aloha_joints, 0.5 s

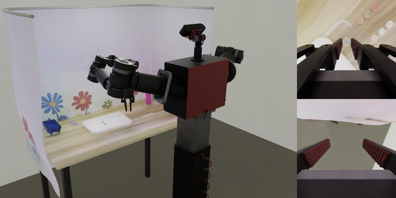R joints -76 33 110 -108 80 120 -50, 447 -439 140, 1 1 -100, 100 -1 1, 86. L joints -9 80 9 -56 -105 63 -24, 546 6 61, 12 -15 -98, -70 -71 2, 25. Camera -1043 1142 848, 72 -60 -34, -64 -77 0
[-0.162, 1.391, 0.165, -0.973, -1.831, 1.098, -0.418, 0.29, -1.321, 0.581, 1.918, -1.885, 1.393, 2.100, -0.871, 1.00]

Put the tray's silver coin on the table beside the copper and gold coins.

[-0.124, 1.574, 0.181, -0.839, -1.808, 0.979, -0.301, 0.25, -1.321, 0.581, 1.918, -1.885, 1.393, 2.100, -0.871, 1.00]
